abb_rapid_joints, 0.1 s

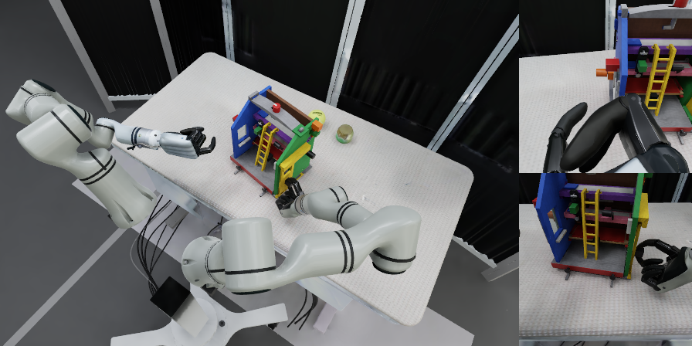R joints 45 -76 30 -98 -102 -26 -186, 382 -98 75, 82 57 0, 0 0 -100, 26, tips -16 97 110, -32 120 134, -29 87 77, -41 86 60, -60 81 54. L joints -12 -80 -23 -80 -22 -72 -106, 317 164 196, 90 -16 -41, -17 -98 0, 44, tips 19 90 118, 42 126 140, 36 84 80, 48 85 63, 64 81 53. Camera -136 -338 976, 46 31 -83, 57 -82 0
T_ROB_R: MoveAbsJ [44.9,-75.7,30.2,-97.9,-102.5,-25.8,-185.6], vmax, fine, tool0;
T_ROB_R: g_MoveTo 26.5;
T_ROB_R: Set_thumb [-16.2,96.6,109.8];
T_ROB_R: Set_index [-32.4,120.0,133.8];
T_ROB_R: Set_middle [-28.6,86.8,77.4];
T_ROB_R: Set_ring [-40.9,86.2,60.0];
T_ROB_R: Set_little [-59.8,80.8,54.2];
T_ROB_L: MoveAbsJ [-12.0,-80.0,-23.0,-80.4,-22.3,-71.5,-105.6], vmax, fine, tool0;
T_ROB_L: g_MoveTo 44.4;
T_ROB_L: Set_thumb [19.0,90.0,117.9];
T_ROB_L: Set_index [42.4,125.6,140.3];
T_ROB_L: Set_middle [35.6,84.5,80.5];
T_ROB_L: Set_ring [48.5,85.2,63.2];
T_ROB_L: Set_little [64.0,80.8,53.0];

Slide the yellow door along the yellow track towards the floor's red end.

T_ROB_R: MoveAbsJ [44.2,-75.2,30.1,-98.6,-102.7,-25.5,-185.8], vmax, fine, tool0;
T_ROB_R: g_MoveTo 33.9;
T_ROB_R: Set_thumb [-16.0,96.9,109.3];
T_ROB_R: Set_index [-32.3,119.4,133.6];
T_ROB_R: Set_middle [-28.6,86.8,77.3];
T_ROB_L: g_MoveTo 51.1;
T_ROB_L: Set_thumb [18.7,90.6,117.1];
T_ROB_L: Set_index [42.4,125.4,140.2];
T_ROB_L: Set_little [64.1,80.8,53.1];
